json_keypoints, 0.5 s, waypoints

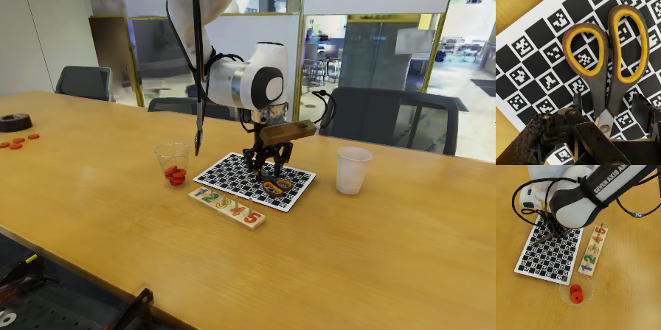R 675 -139 24, 5 -1 -100, -73 68 -4, 54. Camera -3 -359 407, 83 34 -44, 38 -92 0
{"arm": {"points": [669.1, -138.5, 143.9, 702.4, -164.5, 25.7, 648.5, -114.3, 22.5]}}

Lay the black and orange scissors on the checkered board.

{"arm": {"points": [666.4, -138.0, 176.0, 705.5, -169.9, 58.2, 640.3, -108.2, 54.2]}}
